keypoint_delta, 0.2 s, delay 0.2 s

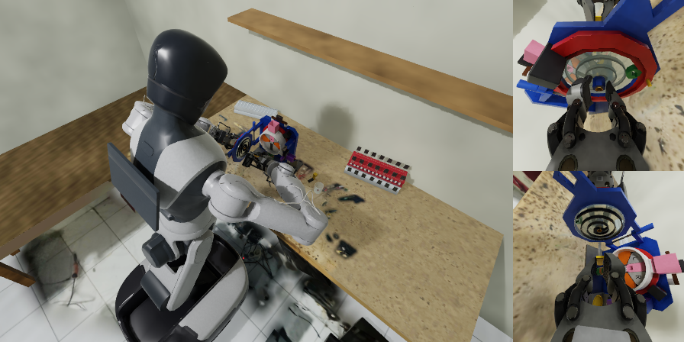R 2 968 895, -50 34 80, 41 -71 57, 11. L -87 999 997, 89 19 -42, -42 71 -57, 22. Camera 1164, 0 77 63, 100 0 0

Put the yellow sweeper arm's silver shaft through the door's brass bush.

R487501511504491506495507493 L500500500509484513491515487
